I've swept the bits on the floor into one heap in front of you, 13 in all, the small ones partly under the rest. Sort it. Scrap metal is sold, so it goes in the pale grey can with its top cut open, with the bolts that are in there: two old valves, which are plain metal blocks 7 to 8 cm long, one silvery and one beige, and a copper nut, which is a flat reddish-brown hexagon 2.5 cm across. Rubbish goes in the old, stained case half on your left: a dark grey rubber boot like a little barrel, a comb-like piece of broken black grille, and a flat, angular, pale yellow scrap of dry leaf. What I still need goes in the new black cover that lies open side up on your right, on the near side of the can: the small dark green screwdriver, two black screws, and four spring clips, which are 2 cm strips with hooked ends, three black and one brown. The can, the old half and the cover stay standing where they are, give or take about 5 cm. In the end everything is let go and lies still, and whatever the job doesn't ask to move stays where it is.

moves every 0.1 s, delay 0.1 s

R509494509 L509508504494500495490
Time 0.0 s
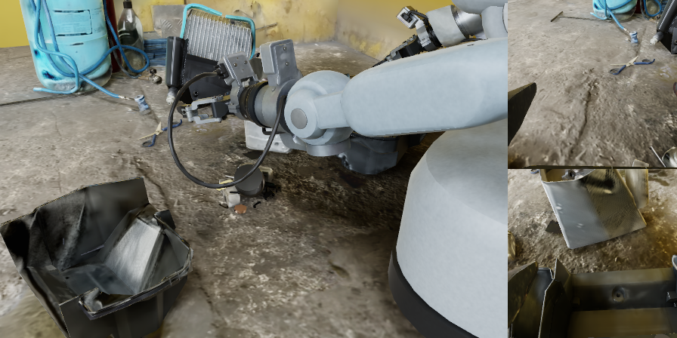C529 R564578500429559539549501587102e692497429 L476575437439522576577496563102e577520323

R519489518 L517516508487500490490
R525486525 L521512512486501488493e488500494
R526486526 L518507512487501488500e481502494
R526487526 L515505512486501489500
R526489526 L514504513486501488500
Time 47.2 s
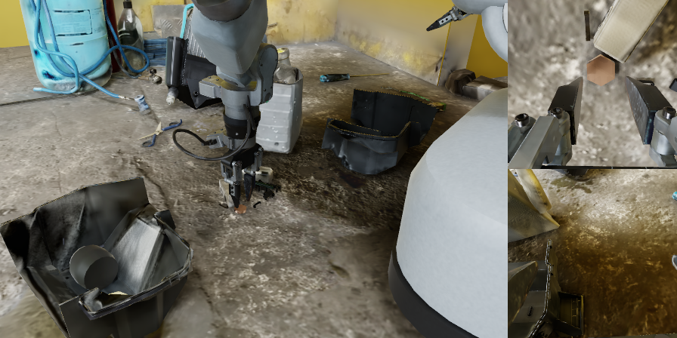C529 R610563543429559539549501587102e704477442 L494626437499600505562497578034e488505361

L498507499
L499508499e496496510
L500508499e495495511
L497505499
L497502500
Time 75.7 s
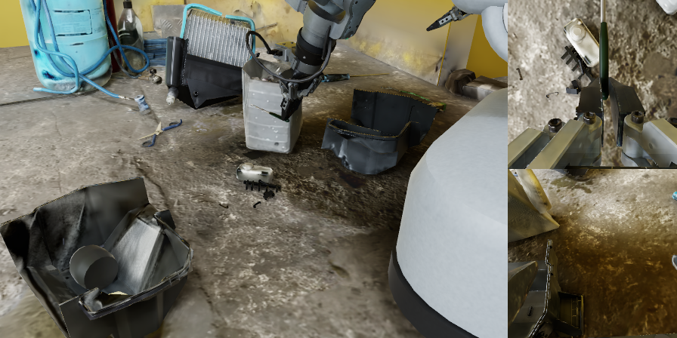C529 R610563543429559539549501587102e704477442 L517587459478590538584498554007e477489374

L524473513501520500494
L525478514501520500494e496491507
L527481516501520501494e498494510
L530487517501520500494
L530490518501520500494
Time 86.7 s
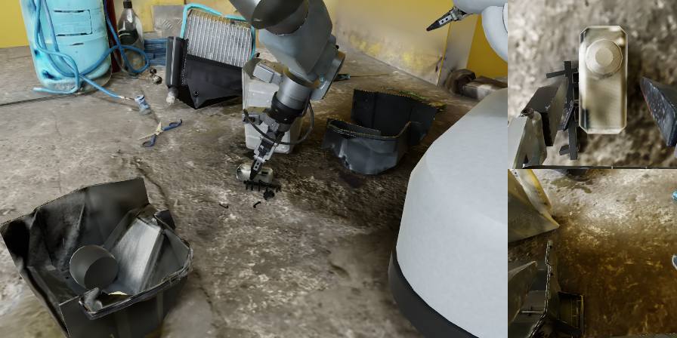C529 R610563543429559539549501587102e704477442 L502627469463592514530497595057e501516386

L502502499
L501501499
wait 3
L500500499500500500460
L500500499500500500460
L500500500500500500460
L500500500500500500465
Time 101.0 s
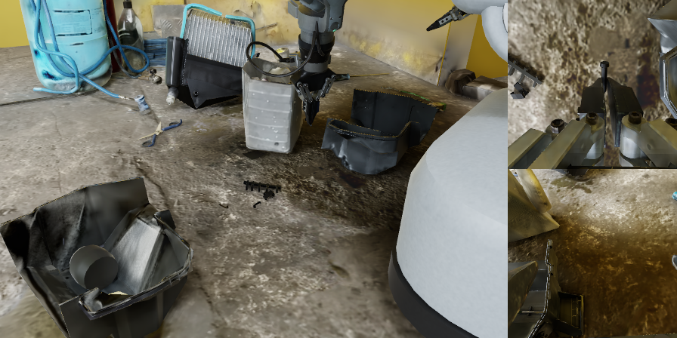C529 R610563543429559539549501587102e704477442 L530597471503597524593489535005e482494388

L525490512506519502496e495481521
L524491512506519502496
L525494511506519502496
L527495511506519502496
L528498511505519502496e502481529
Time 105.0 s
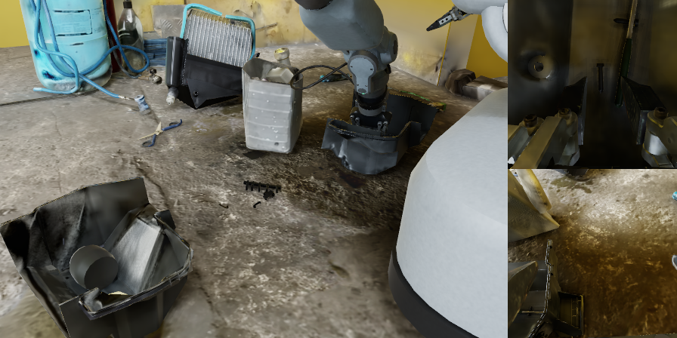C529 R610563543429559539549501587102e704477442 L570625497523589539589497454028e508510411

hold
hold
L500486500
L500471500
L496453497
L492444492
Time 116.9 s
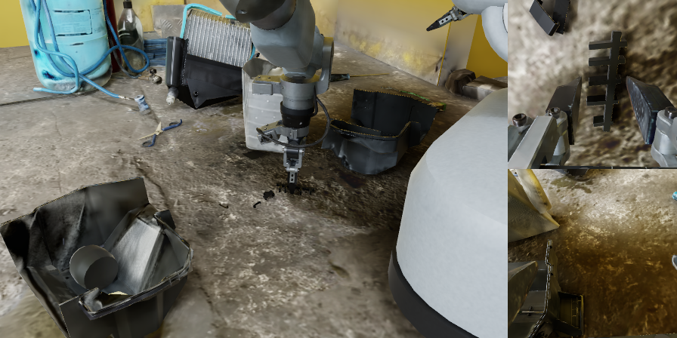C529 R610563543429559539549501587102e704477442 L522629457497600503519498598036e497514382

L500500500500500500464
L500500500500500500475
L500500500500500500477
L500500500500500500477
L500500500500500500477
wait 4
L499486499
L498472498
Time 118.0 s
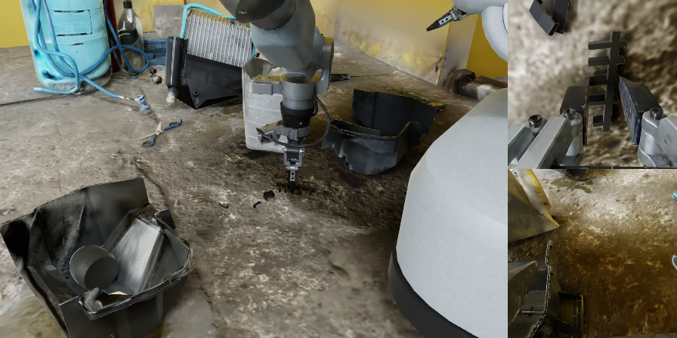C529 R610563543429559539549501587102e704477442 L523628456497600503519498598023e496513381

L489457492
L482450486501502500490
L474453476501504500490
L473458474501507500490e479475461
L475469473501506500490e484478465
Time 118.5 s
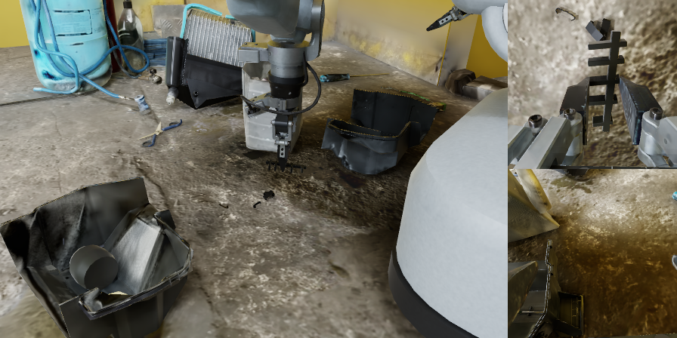C529 R610563543429559539549501587102e704477442 L513608446498600502524499597023e486503369

L479476479501505500490
L481481479500506500490
L480482478500506500490
L479484476500506500490
L478485476501506501490
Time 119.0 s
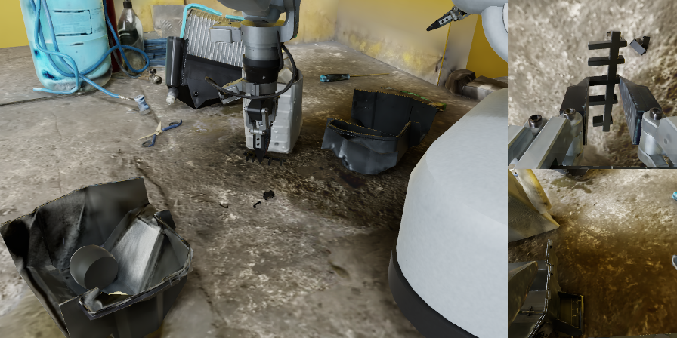C529 R610563543429559539549501587102e704477442 L502598434499600502533498594023e480493354

L478486476501507501490
L478487474500507500490
L477488475500507500490
L476490475500507501490
L477491474500507501490
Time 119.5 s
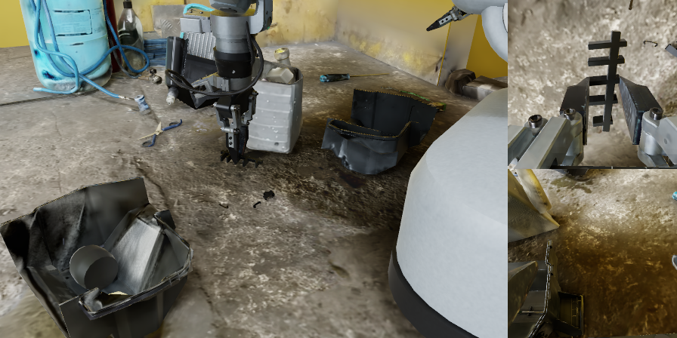C529 R610563543429559539549501587102e704477442 L491592421499600503545497589023e479483341

L478492474500507500490
L476493474500506500490
L476493474500506501490
L475495472499506501490
L476496472499506500490
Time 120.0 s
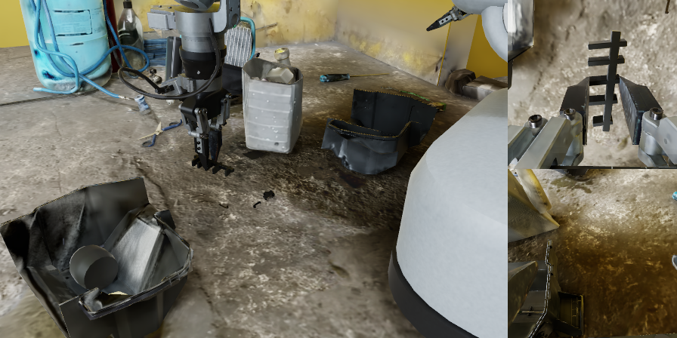C529 R610563543429559539549501587102e704477442 L480589408499600504556497583023e480474330

L475498472500506500490
L474499471500505501490
L475501471499505501490
L475501472499505500490
L475503472500504500490
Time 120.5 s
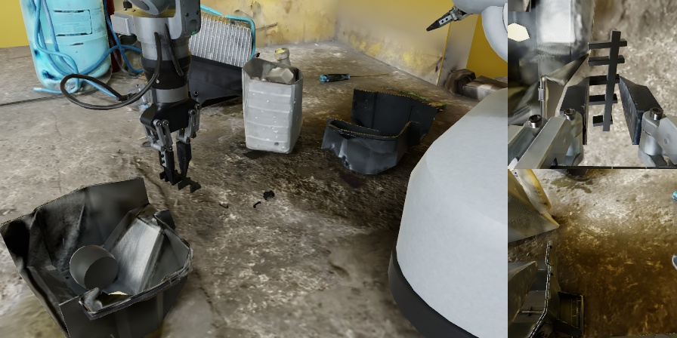C529 R610563543429559539549501587102e704477442 L468589395501600504564496576023e482467323

L472504470499504501490
L474508469499504501490
L474509470499504501490
L475512469
L475515471499501501490
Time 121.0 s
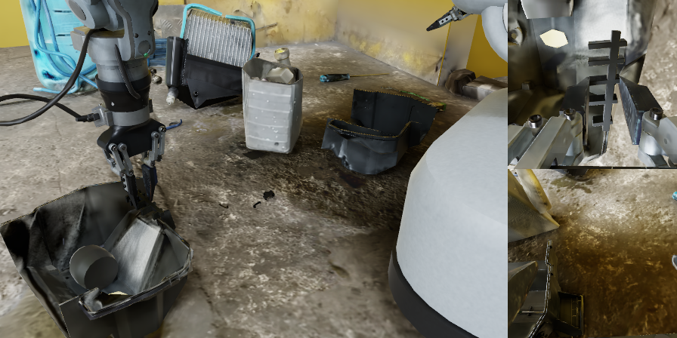C529 R610563543429559539549501587102e704477442 L456593382500600505570496571023e480459323

L477519473
L480523474e493501512
L484528478e490503518
L483529480
L487531485
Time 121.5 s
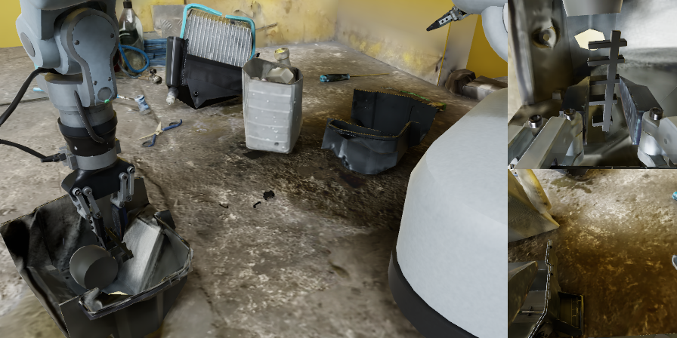C529 R610563543429559539549501587102e704477442 L447605373500600505570497571023e478461328

L492533486
L496522491
L497518493
L497518497e494508518
L500520497e494508520
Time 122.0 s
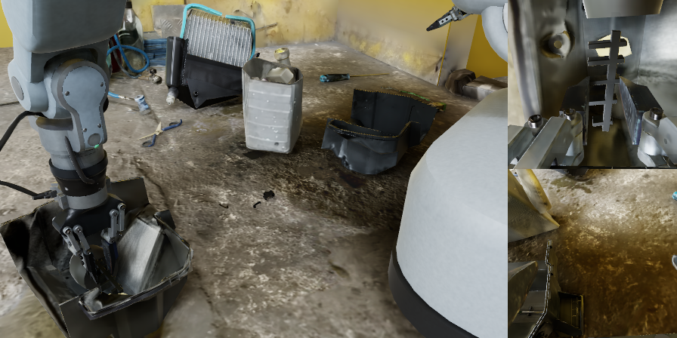C529 R610563543429559539549501587102e704477442 L445616370500600505570497572023e476466335

L498515495
L497508496
L499507497
L499508499
L500509499
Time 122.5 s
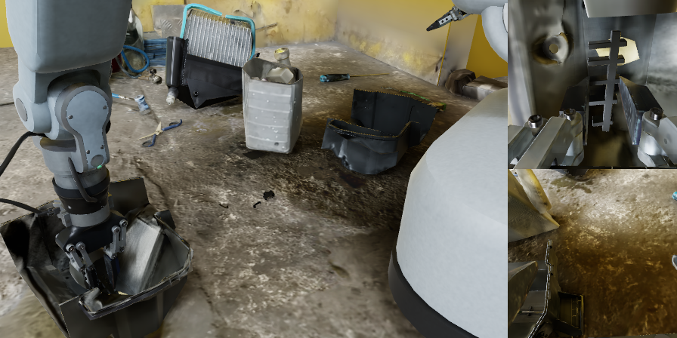C529 R610563543429559539549501587102e704477442 L445621369500600504570498571023e474469340

L500508499e497503511
L500508499e497502512
L498507499
L497504499
L499502498
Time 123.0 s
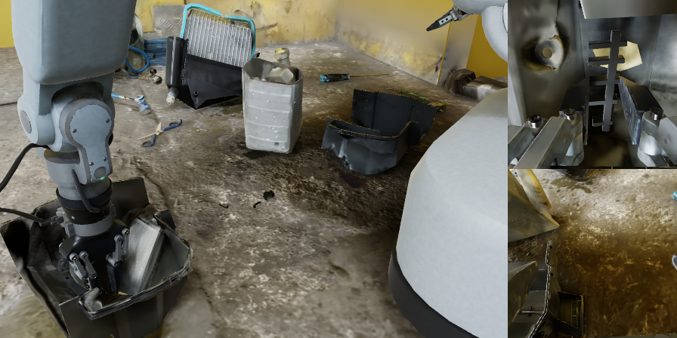C529 R610563543429559539549501587102e704477442 L445625369500600504570498571023e473471344

hold
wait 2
L500501499500500500514
L500500500500500500511
L500500500500500500510
hold
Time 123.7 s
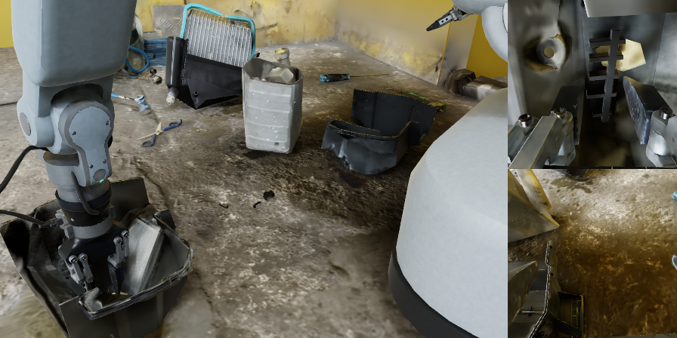C529 R610563543429559539549501587102e704477442 L445625369500600504570498571033e473470343

hold
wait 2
L500486500
L500471500
L499454502
L502445506
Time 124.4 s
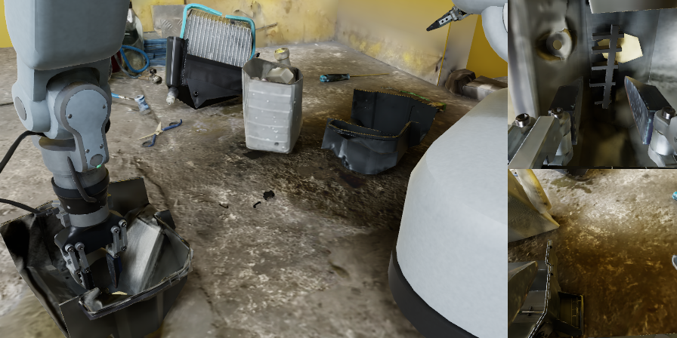C529 R610563543429559539549501587102e704477442 L445615368499600503570498572033e474464338

L508443515501502500500
L513445521501503500500
L519459528502508499500
L519471531503512499500
L522483531503514499500e497486506
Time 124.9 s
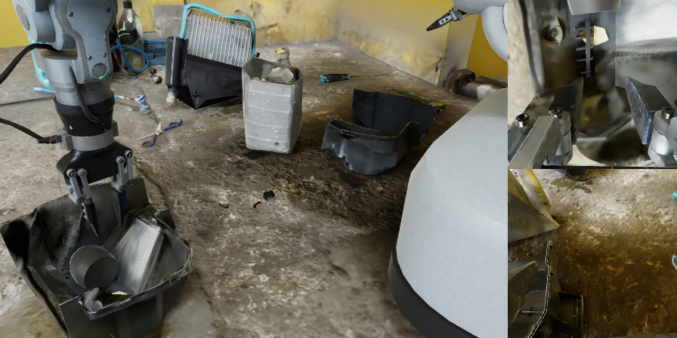C529 R610563543429559539549501587102e704477442 L450593376500600504577497564033e477452327

L522489530503515500500e493487512
L523496528503518500500
L523501528503518499500
L523505527502518499500
L523506528502519500500e487493532
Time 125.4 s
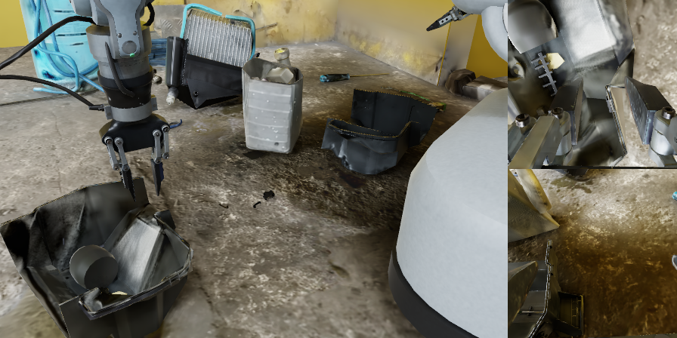C529 R610563543429559539549501587102e704477442 L460591391502600509592495539033e474448334

L524508525502520499500e487493535
L521508522502521499500
L518509521502519500500
L519511521502519500500
L521512521502520499500e493501535
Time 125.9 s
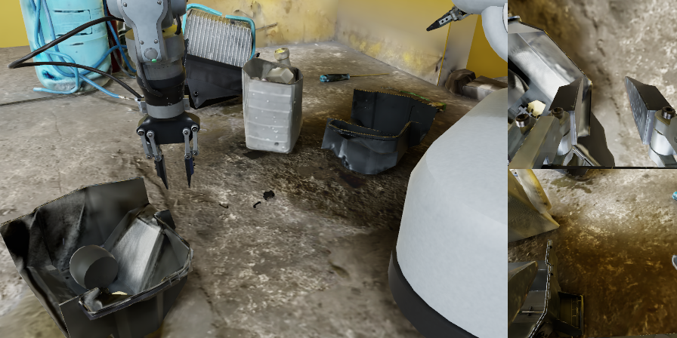C529 R610563543429559539549501587102e704477442 L469596404506599512600493504033e469448349

L520512521502520499500e494501536
L516511519502519500500
L516512519502518500500
L518513519502519500500
L518513521502520499500
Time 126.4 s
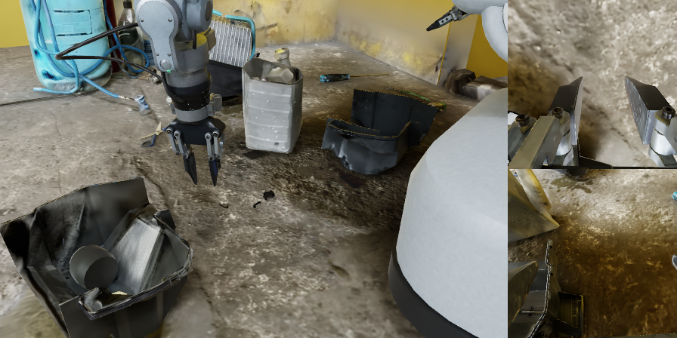C529 R610563543429559539549501587102e704477442 L478602415511598513595493469033e467450366

L518513521502519499500
L517513522502519500500
L519513523502519500500
L520513524502519500500e504514526
L520513524502518500500e505515524
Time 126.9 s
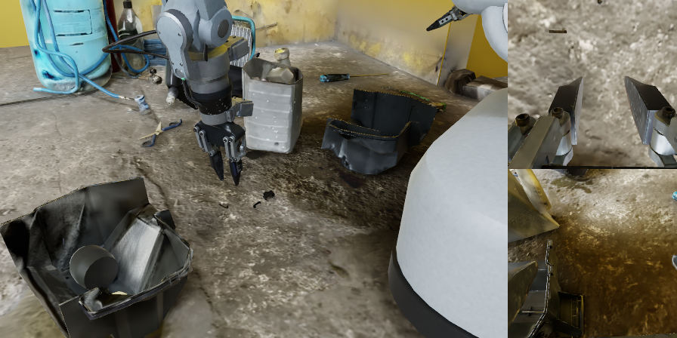C529 R610563543429559539549501587102e704477442 L487608427517598512578494438033e468455381

L521513527503516499500
L520511529503515500500
L518510527502514500500
L512506517501509500500
L509504515501505500500
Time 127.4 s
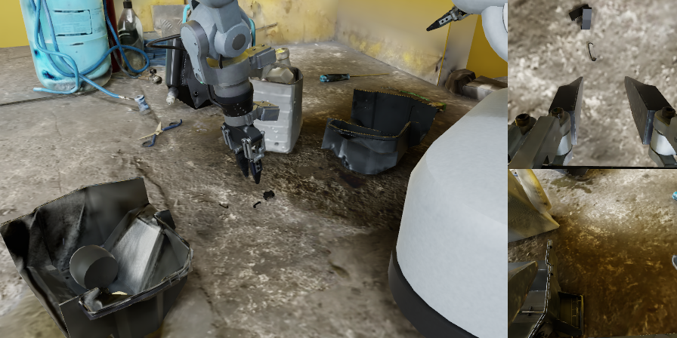C529 R610563543429559539549501587102e704477442 L497613440521597511560496420033e471461394

L510504514501505500500
L513504517501506500500
L510503513501504500500
L507502511e502507502
L505501509e501507499
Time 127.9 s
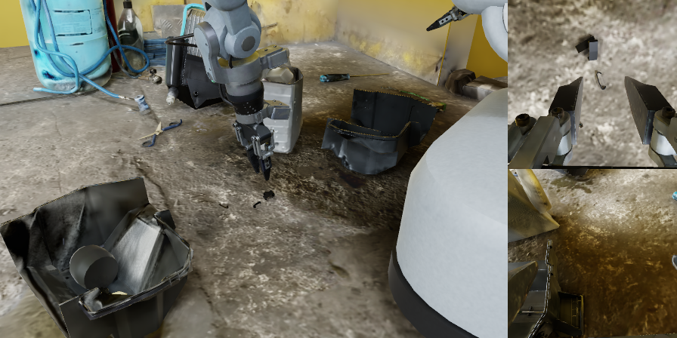C529 R610563543429559539549501587102e704477442 L502614446521597511555497416033e474463399

L505501508
L503501507
L504501507
L504500508
L504500506
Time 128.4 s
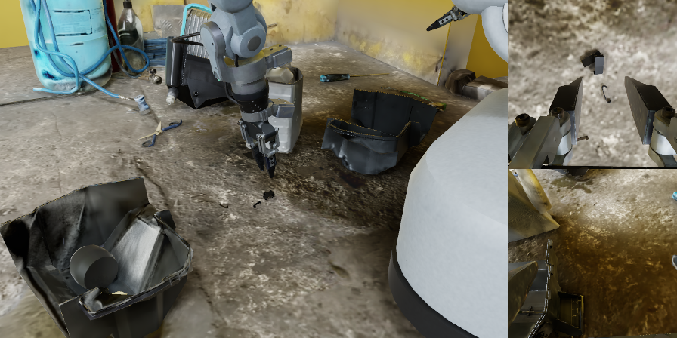C529 R610563543429559539549501587102e704477442 L504614449521597511555497416033e474465400

L502500503
Le499504496
Le499504496
hold
hold
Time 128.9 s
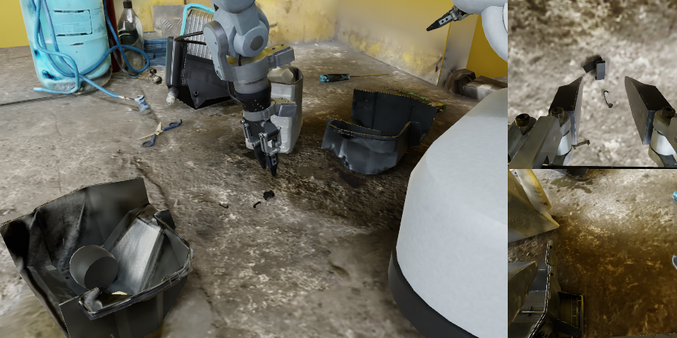C529 R610563543429559539549501587102e704477442 L505614450521597511555497416033e475466401

hold
L499512501496500507487
L500521501492501512487
L507518503494502509491
L503515501497501505500e508517507
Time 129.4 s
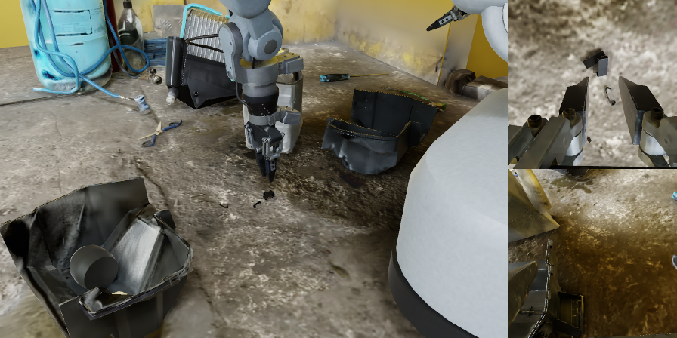C529 R610563543429559539549501587102e704477442 L505620451510599504554498416022e478470406

L498514500498500504500e505517500
L501513500
L501510501499500502500
L500508501
L500508501499500502500
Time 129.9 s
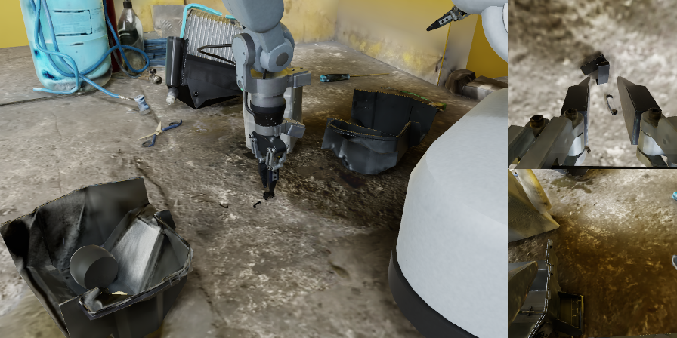C529 R610563543429559539549501587102e704477442 L505625450505600501554498416022e481476408

L499508500
L500506500499500501500
L500505500
L500504500e501508496
L500503499e500507495
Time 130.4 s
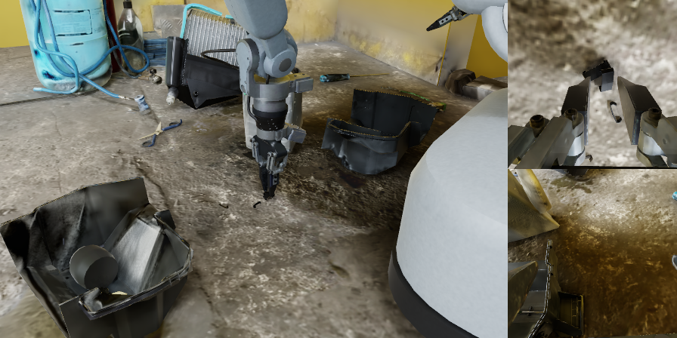C529 R610563543429559539549501587102e704477442 L505628451504600500554498416022e483478409

hold
hold
hold
hold
L500500499500500500478
L500500499500500500478
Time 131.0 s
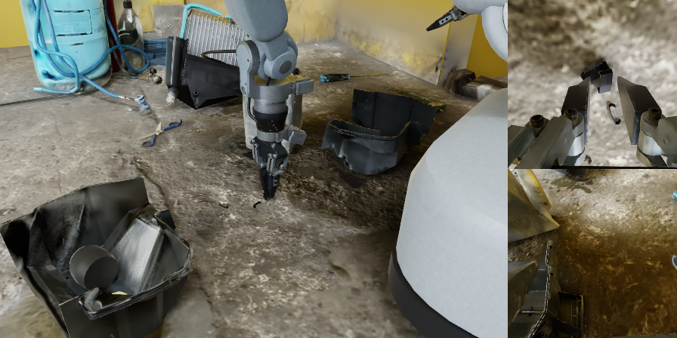C529 R610563543429559539549501587102e704477442 L505628451504600500555498416013e482479408

L500500500500500500487
L501500500500500500491
L501500500500500500491
L501500500500500500491
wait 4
L500486500
L501471500
L504454507501499499491
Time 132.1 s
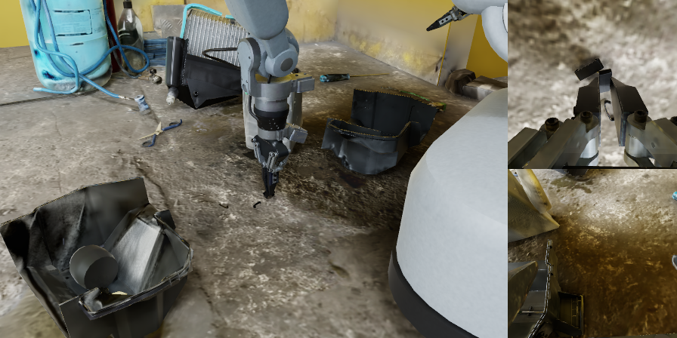C529 R610563543429559539549501587102e704477442 L505625450504600499555497416009e481477407

L509445511502498498491
L519445517505496496491
L525448521507494494491
L533455525508492493491
L536460530508490493491
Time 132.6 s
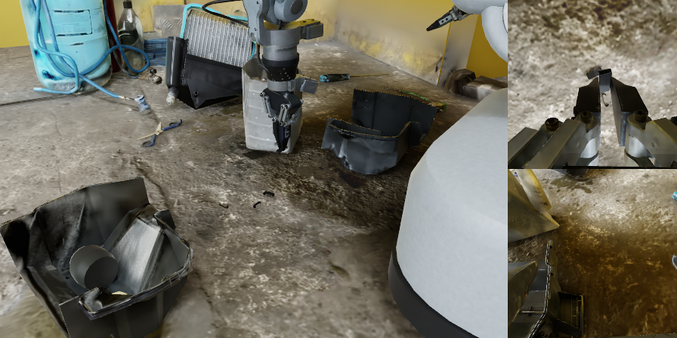C529 R610563543429559539549501587102e704477442 L514599458510599508563500422009e475463402

L536472527507492493491e499492502
L531480524507493493491e502492507
L526487521506494495491
L525489521506493495491
L529493522506493494491
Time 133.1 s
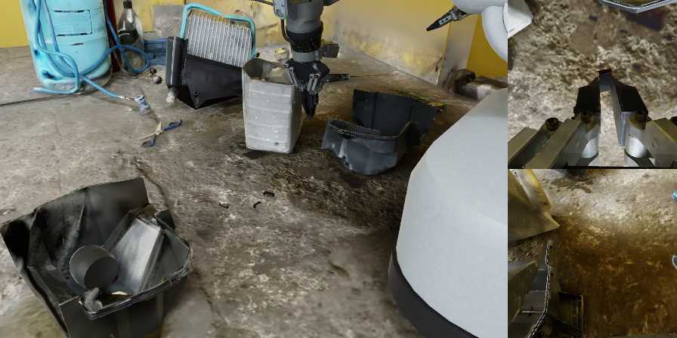C529 R610563543429559539549501587102e704477442 L529589470518596522573502432009e475462402

L530495521505493494491e506505512
L530498522505493494491e508504517
L527500524506494495491
L525505522506493495491
L528507523505493495491
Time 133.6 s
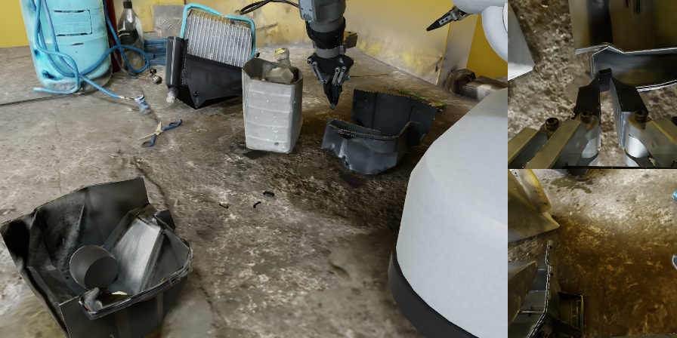C529 R610563543429559539549501587102e704477442 L543589480524591534581501442009e478469405

L529510523505494495491e513523512
L528511524505494495491e514524512
L524515522504494495491
L523518522504494495491
L521521521504495497491
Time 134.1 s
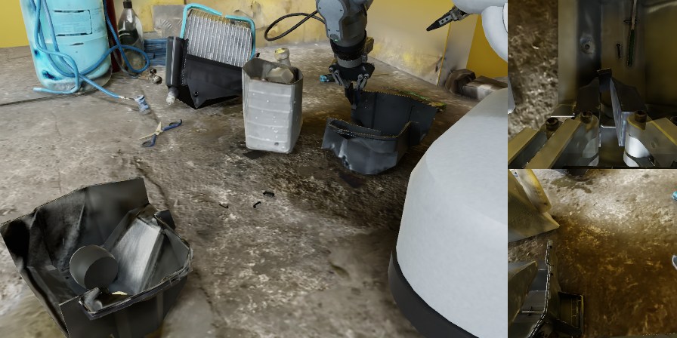C529 R610563543429559539549501587102e704477442 L557595491527585544587498450009e485482410

L520523520503495497491
L518525519502497498491e523534504
L515528519e524533503
L514530516
L511529515
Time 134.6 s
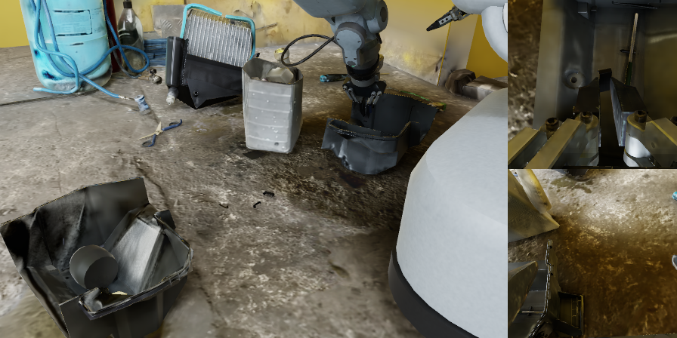C529 R610563543429559539549501587102e704477442 L567608500528583548588497453009e495496412

L504519510
L501519506e514519495
L502519506e515521493
L504519505
L503514506
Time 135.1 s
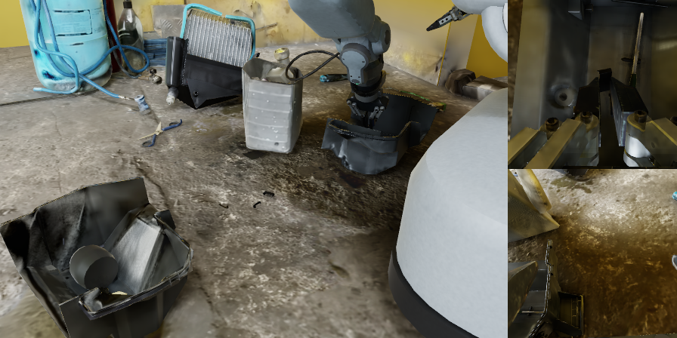C529 R610563543429559539549501587102e704477442 L570617503528583548588497453009e503504413

L501508505
L500507503
L500507503e508511493
L501508502
L501508502
